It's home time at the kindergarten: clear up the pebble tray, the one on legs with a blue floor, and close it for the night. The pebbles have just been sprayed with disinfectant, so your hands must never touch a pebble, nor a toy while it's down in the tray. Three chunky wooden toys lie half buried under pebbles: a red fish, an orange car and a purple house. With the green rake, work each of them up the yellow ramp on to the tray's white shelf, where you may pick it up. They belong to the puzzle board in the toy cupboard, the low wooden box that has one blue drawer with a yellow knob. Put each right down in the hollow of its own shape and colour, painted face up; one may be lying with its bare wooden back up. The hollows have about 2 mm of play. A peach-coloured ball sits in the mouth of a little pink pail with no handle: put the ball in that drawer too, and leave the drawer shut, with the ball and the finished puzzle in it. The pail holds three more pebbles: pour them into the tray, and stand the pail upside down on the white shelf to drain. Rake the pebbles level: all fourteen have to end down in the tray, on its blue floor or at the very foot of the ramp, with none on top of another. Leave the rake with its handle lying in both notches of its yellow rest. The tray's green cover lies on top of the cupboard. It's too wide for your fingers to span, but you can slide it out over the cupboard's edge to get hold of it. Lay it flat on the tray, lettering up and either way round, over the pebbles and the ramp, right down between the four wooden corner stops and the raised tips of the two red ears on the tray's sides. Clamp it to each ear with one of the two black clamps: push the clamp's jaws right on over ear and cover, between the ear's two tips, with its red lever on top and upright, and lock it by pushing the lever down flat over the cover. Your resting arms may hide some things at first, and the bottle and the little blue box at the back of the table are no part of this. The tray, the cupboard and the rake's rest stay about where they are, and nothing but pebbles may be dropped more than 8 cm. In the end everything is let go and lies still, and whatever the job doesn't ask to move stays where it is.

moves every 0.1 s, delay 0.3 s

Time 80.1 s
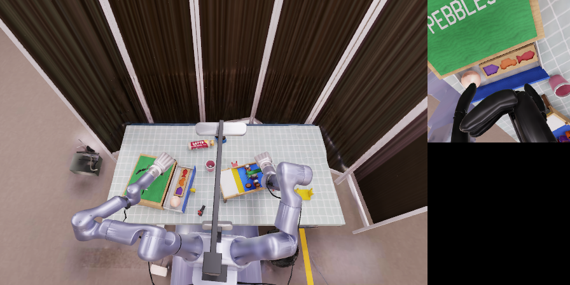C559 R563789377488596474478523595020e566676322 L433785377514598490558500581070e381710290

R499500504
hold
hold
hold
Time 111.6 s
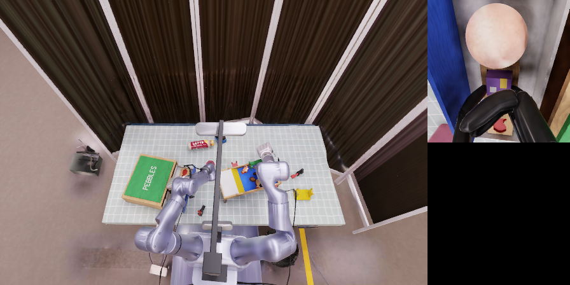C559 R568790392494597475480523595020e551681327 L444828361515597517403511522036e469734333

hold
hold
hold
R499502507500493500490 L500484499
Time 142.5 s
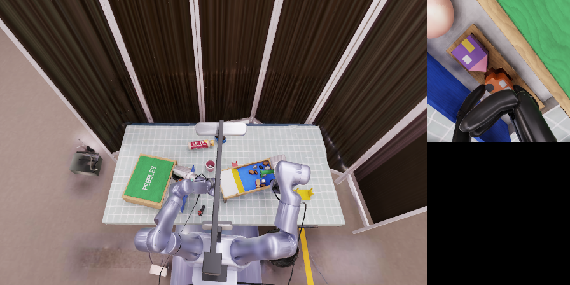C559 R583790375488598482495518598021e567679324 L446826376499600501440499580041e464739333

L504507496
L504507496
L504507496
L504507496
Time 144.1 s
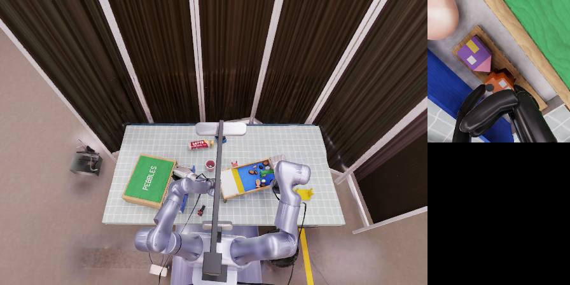C559 R583790375488598482495518598021e567679324 L447825375500600499441500580041e463737334

L497501502501499500490
L496501503
L496502502
L497503500
L498503500
L499504500
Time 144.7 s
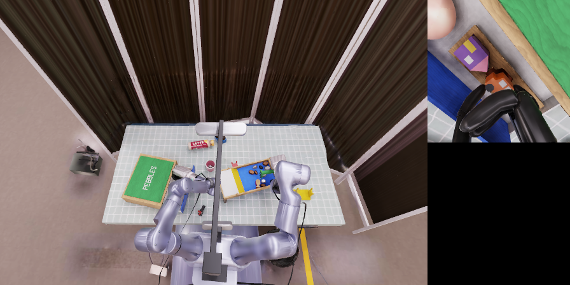C559 R583790375488598482495518598021e567679324 L446825376500600500440500580041e463737334

L500505499
L500505499
L500506499
L501506498
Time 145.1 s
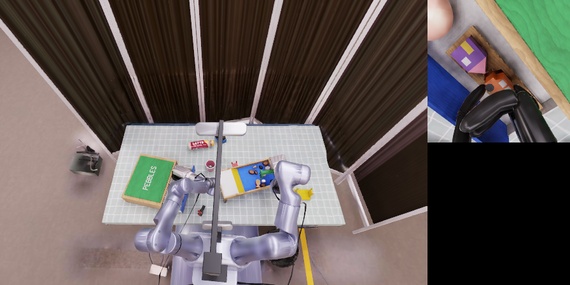C559 R583790375488598482495518598021e567679324 L445826376500600501439499580041e463738334

L502507498
L502507498
L503507498
L504507498
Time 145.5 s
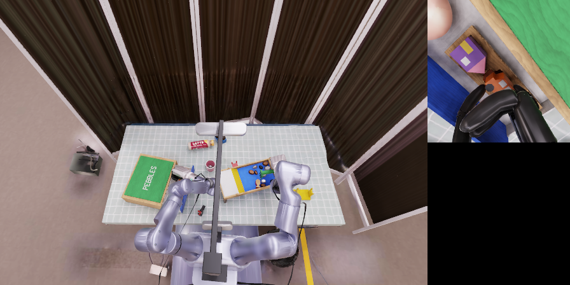C559 R583790375488598482495518598021e567679324 L444826376499600501439498579041e463739334

L504507498
L504507498
L504507498
L504507498
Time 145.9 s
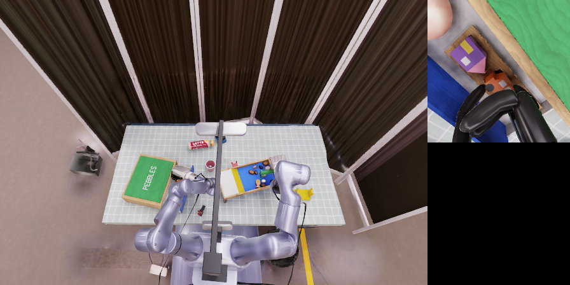C559 R583790375488598482495518598021e567679324 L444826376498600502439497579041e463739334

L504507498
L505506498
L505504498
L505503498
L504503498
L503503498
L503503498
L503503498
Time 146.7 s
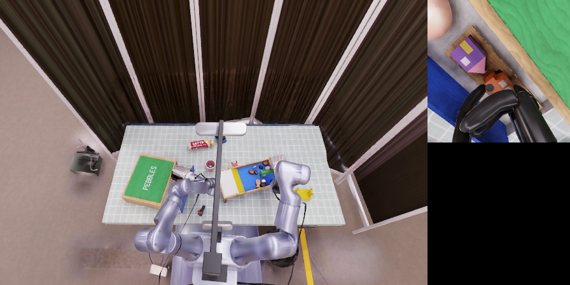C559 R583790375488598482495518598021e567679324 L444826376498600501440498580041e463739334

L502503498
L502503498
L502503498
L502503498
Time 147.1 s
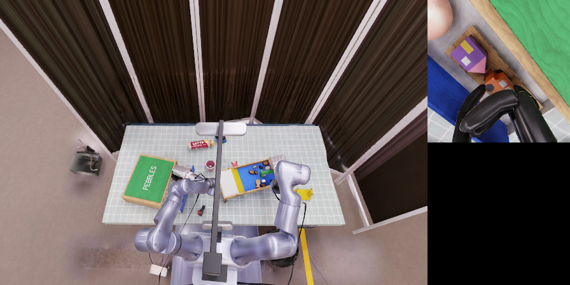C559 R583790375488598482495518598021e567679324 L444826376499600501440498580041e463739334

L502503498
L502503498
L502502498
L502502498
L502502498
L501502497
L501502497
L501502497
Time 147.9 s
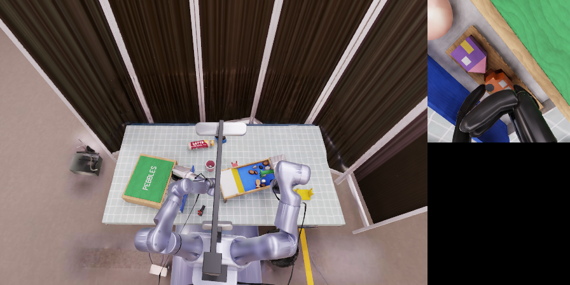C559 R583790375488598482495518598021e567679324 L445826376499600501440499580041e463739334

L501502497
L501502496
L500502498
L500502498
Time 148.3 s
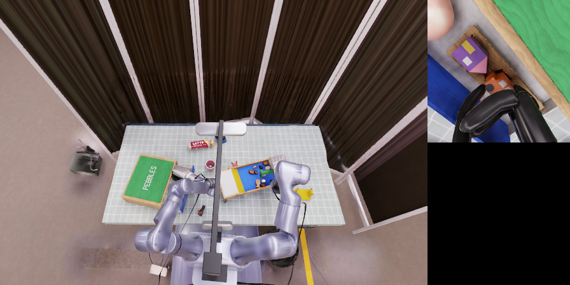C559 R583790375488598482495518598021e567679324 L445826376500600501440499580041e463738334

hold
hold
hold
hold
